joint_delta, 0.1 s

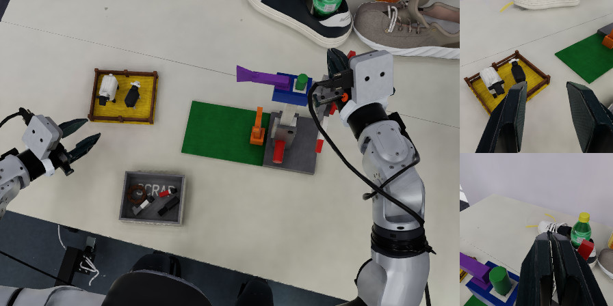R joints -82 -61 30 20 77 48 9, 440 -111 331, 82 54 -19, 55 -84 -2, 2. L joints 33 90 12 -5 -79 -8 -31, 290 260 140, 81 -47 -35, -50 -87 1, 33. Camera 79 -60 947, 28 8 -96, 27 -96 0

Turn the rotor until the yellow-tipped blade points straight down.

R483527526557457475530501 L500500500500500500500501
